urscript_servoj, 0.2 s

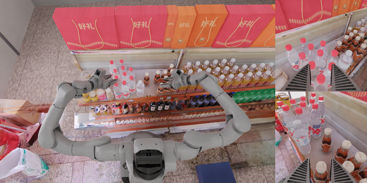R joints 1 -82 -58 -119 70 -53 35, 547 -156 197, 38 60 -70, 84 -54 0, 52. L joints 38 85 -6 -122 -116 74 10, 519 216 307, 63 -44 -64, -57 -82 0, 52. Camera -140 42 1267, 50 0 -87, -1 -100 -1
servoj([0.0105, -1.4366, -1.0043, -2.0747, 1.2212, -0.9266, 0.6143]) # right
rq_move(144) # right
servoj([0.6668, 1.4784, -0.1115, -2.1286, -2.0313, 1.2908, 0.1830]) # left
rq_move(144) # left

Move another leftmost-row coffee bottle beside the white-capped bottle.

servoj([-0.0028, -1.4592, -1.0025, -2.0815, 1.1995, -0.9083, 0.6413]) # right
rq_move(140) # right
rq_move(141) # left
